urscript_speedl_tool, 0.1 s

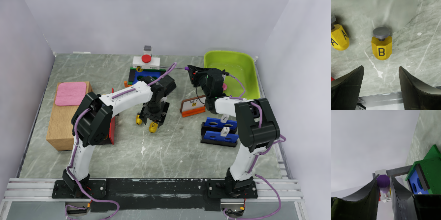R 145 766 679, -20 21 96, -1 98 -22, 16. L -25 877 450, 3 100 10, 96 0 -30, 57. Camera 946, 3 86 51, 100 -4 0

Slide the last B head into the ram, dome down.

speedl(in_tool([0.000, 0.000, 0.000, 0.00, 0.00, 0.00]), a=5) # right
rq_move(229) # right
speedl(in_tool([-0.005, 0.000, 0.000, 0.00, 0.00, 0.00]), a=5) # left
rq_move(93) # left
